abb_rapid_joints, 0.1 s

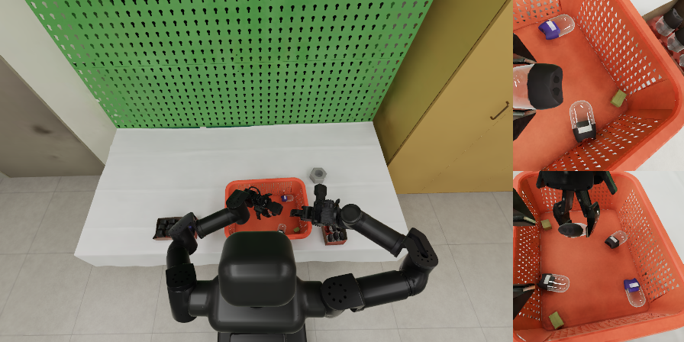R joints -83 -78 98 -125 -150 27 -39, 381 -175 243, 27 48 -84, -6 -86 -51, 54. L joints -50 23 -70 -98 -18 35 -69, 448 -56 142, 6 -41 -91, -87 42 -25, 41. Camera -89 -21 1403, 53 3 -85, 1 -100 -2
T_ROB_R: MoveAbsJ [-82.6,-78.2,98.0,-125.2,-150.2,27.0,-38.7], vmax, fine, tool0;
T_ROB_R: g_MoveTo 54.4;
T_ROB_L: MoveAbsJ [-49.6,22.9,-70.1,-98.0,-17.9,35.2,-68.6], vmax, fine, tool0;
T_ROB_L: g_MoveTo 40.6;

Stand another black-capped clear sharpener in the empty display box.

T_ROB_R: MoveAbsJ [-77.0,-75.1,95.4,-126.0,-148.2,21.6,-36.9], vmax, fine, tool0;
T_ROB_R: g_MoveTo 54.9;
T_ROB_L: MoveAbsJ [-44.7,21.6,-65.7,-102.6,-16.3,42.2,-66.9], vmax, fine, tool0;
T_ROB_L: g_MoveTo 0.0;
